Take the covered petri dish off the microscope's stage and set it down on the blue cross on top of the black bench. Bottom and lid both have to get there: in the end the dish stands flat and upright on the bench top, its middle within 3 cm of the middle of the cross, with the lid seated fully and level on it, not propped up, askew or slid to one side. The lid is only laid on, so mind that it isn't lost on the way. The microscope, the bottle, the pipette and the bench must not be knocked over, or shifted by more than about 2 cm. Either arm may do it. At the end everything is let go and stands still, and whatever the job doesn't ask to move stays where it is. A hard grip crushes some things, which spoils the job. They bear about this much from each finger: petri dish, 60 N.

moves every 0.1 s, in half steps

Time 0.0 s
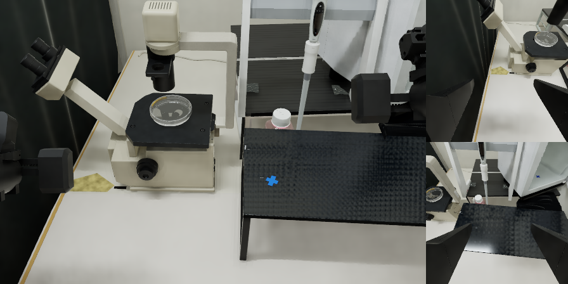C544 R568599367498566575600500503086 L426626363500562579600499501087

L502500506
L511502525504502502500
L520502551508504501500
L531506573511506501500
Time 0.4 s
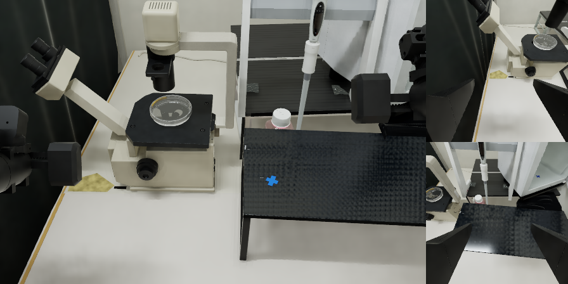C544 R568599367498566575600500503086 L428627370501559581600500499086

L545508590514506504500
L560512601517506504500
L571520605520506502500
L583526603520508499500
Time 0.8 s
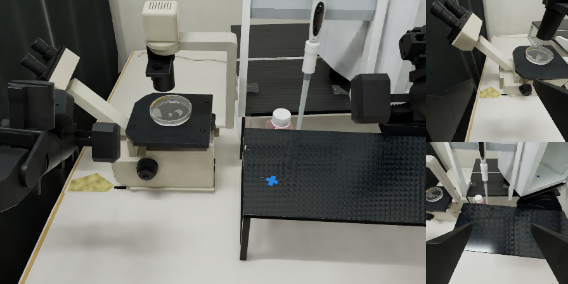C544 R568599367498566575600500503086 L441631390504550587600502494086

L596532597520508499500
L601540588519508497500
L600542575520508496500
L597542559517506496500
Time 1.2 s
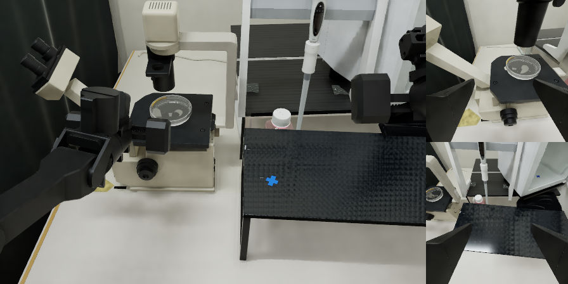C544 R568599367498566575600500503086 L461640406510539592599501489086

L589540545515506495500
L575534533515504495500
L555524521512504495500
L533514511506502498500
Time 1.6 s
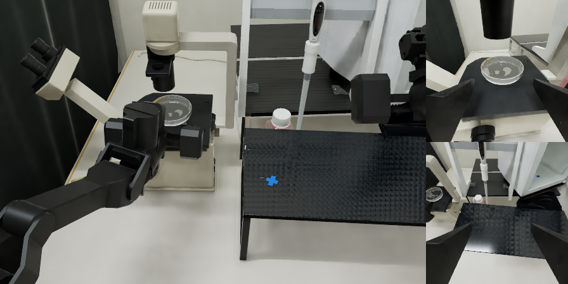C544 R568599367498566575600500503086 L475647412513531594599500486086

L514502504
L504498502
L498496501
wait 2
L501502507
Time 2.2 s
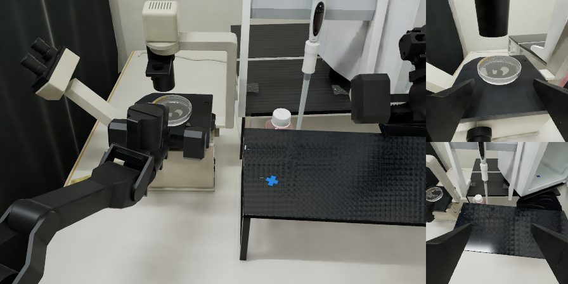C544 R568599367498566575600500503086 L476648413514531594599500486086

L499506514
L497508515
L497508515
L500508513
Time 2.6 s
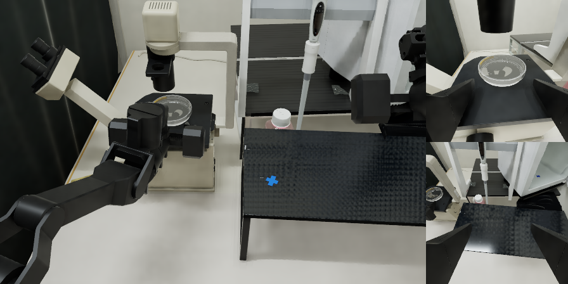C544 R568599367498566575600500503086 L475650416513531594599500486086

L499506511
L498504510
L499506508
L501502507
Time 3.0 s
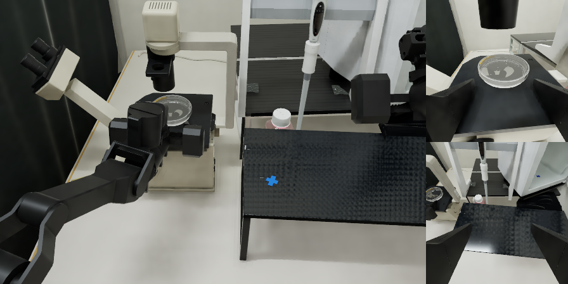C544 R568599367498566575600500503086 L475651417513531594599500486086

L501502507
L501500510
L501498510
L501500510
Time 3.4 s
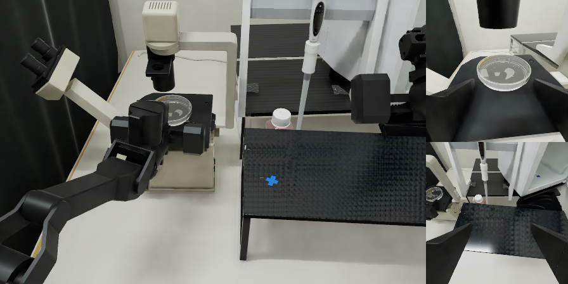C544 R568599367498566575600500503086 L475652419513531594599499486086

L501500510
L501498510
L502500509
L502500509
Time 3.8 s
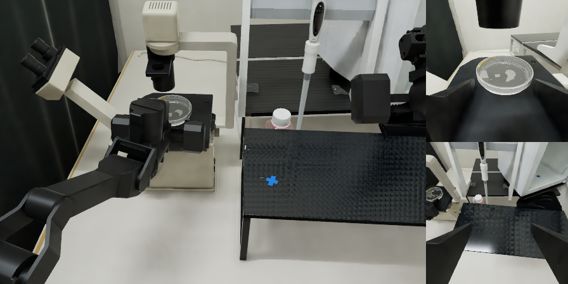C544 R568599367498566575600500503086 L475652421513531594599499486086

L502500509
L501500507
L501498504
hold
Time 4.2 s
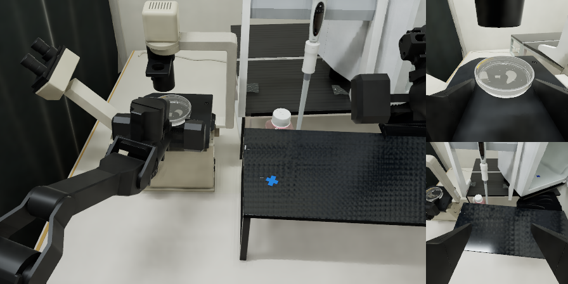C544 R568599367498566575600500503086 L475652422513531594599499486086

hold
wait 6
L500500500500500500495
L503500497500500500495
L500496497500500500492
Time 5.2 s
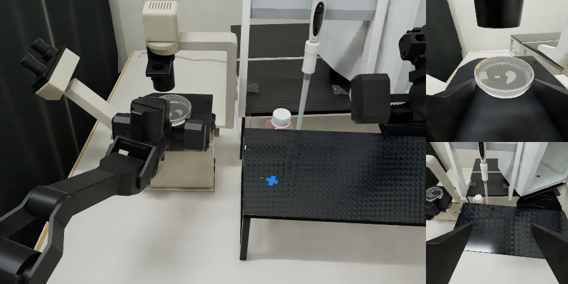C544 R568599367498566575600500503086 L475652422513531594599500486083

L499500498500500500492
L500498500500500500495
L500500500500500500492
L500500487500500500495
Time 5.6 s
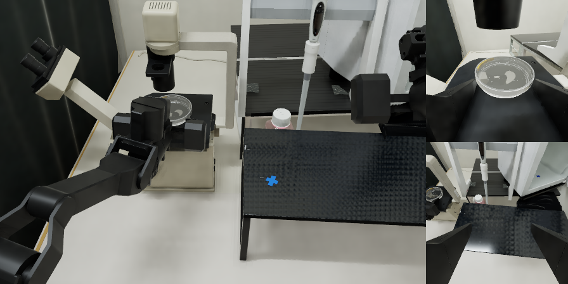C544 R568599367498566575600500503086 L475652422513531594599500486081

L498500476500500500495
L498498470502500499506
L500500482
L499500483
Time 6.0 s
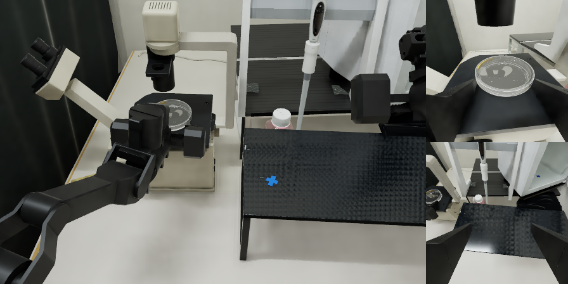C544 R568599367498566575600500503086 L475652417514530594599499485081

L498500476
L497502471
L499500474
L499500477
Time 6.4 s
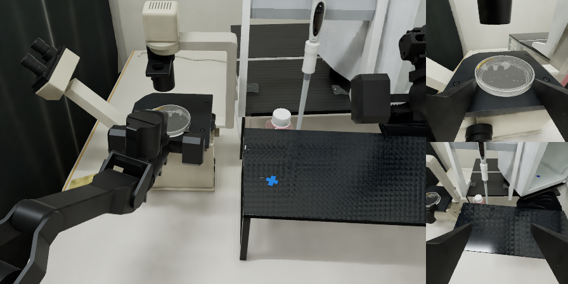C544 R568599367498566575600500503086 L475652412514530594599500485081

L499500480
L497502481
L499500483
L498500486
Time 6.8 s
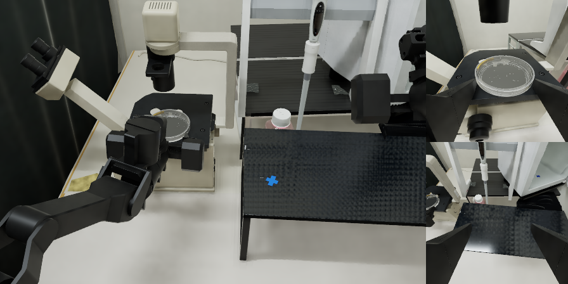C544 R568599367498566575600500503086 L475652408514530594599500485081

L500500487
L498500488
L497500490
L499500490
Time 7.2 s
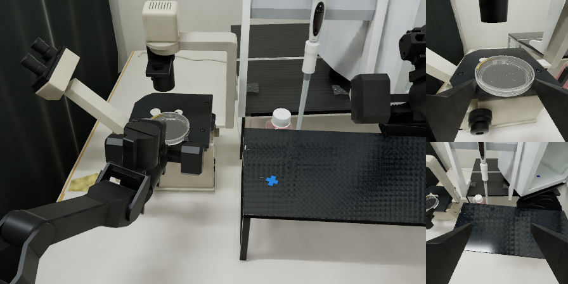C544 R568599367498566575600500503086 L475652406514530594599500486081

L498500491
L498498491
L499500490
L499500490
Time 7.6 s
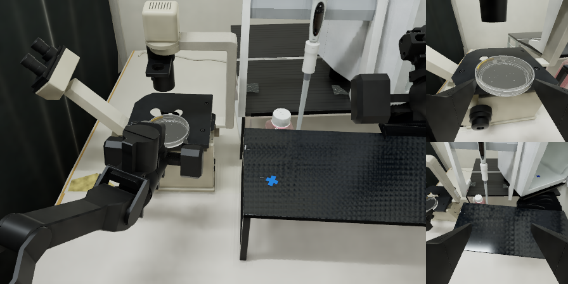C544 R568599367498566575600500503086 L475652404514530594599500486081

L498502491
L498500491
L498500491
L499498490
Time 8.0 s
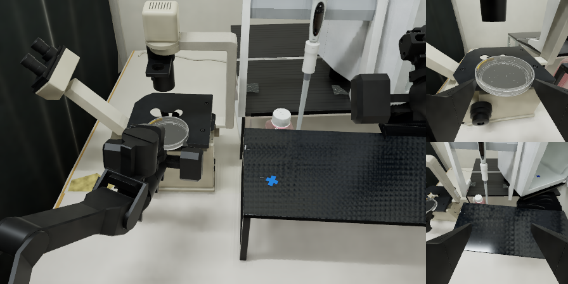C544 R568599367498566575600500503086 L474652403514530594599500486081

L498500491
L501500492
hold
hold
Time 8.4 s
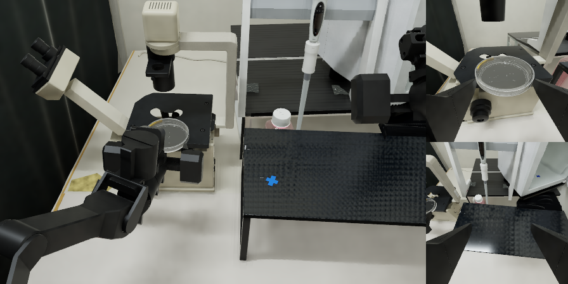C544 R568599367498566575600500503086 L475652401514530594599500486081

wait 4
L500500500500500500514
L500500500500500500506
hold
hold
